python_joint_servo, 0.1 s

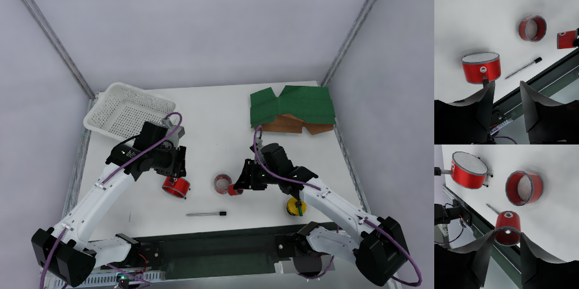R joints 31 65 41 -24 -23 37, 200 -88 121, 31 65 -70, 16 -76 -63, 42. L joints -30 75 72 -54 14 -12, 240 120 193, 32 -46 -83, -42 -85 31, 43. Camera -85 13 959, 48 -3 -88, -6 -100 0
right.servo_j([0.545, 1.141, 0.716, -0.423, -0.397, 0.642])
right.gripper.move(0.042)
left.servo_j([-0.516, 1.315, 1.251, -0.943, 0.239, -0.202])
left.gripper.move(0.043)

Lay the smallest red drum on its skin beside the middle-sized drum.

right.servo_j([0.652, 1.266, 0.857, -0.642, -0.165, 0.602])
right.gripper.move(0.000)
left.servo_j([-0.573, 1.378, 1.316, -1.097, 0.001, -0.155])
left.gripper.move(0.041)
